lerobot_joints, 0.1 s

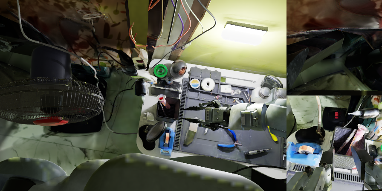R joints -123 -37 43 120 41 24 -12, 275 -70 141, -2 80 -60, 96 19 22, 27. L joints 85 -25 -65 -83 -15 35 71, 424 564 161, 50 -30 -82, -51 -86 0, 101. Camera 107 36 974, 23 5 -97, 21 -98 0
{"right_j1.pos": -123.5, "right_j2.pos": -36.5, "right_j3.pos": 43.5, "right_j4.pos": 120.1, "right_j5.pos": 41.2, "right_j6.pos": 24.3, "right_j7.pos": -12.3, "right_grip.pos": 27, "left_j1.pos": 85.1, "left_j2.pos": -25.3, "left_j3.pos": -64.9, "left_j4.pos": -82.7, "left_j5.pos": -14.7, "left_j6.pos": 34.5, "left_j7.pos": 70.6, "left_grip.pos": 100}

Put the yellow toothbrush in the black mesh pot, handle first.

{"right_j1.pos": -119.1, "right_j2.pos": -32.6, "right_j3.pos": 40.8, "right_j4.pos": 118.7, "right_j5.pos": 34.4, "right_j6.pos": 25.7, "right_j7.pos": -15.1, "right_grip.pos": 29, "left_j1.pos": 85.1, "left_j2.pos": -25.3, "left_j3.pos": -64.9, "left_j4.pos": -82.7, "left_j5.pos": -14.7, "left_j6.pos": 34.5, "left_j7.pos": 70.6, "left_grip.pos": 100}
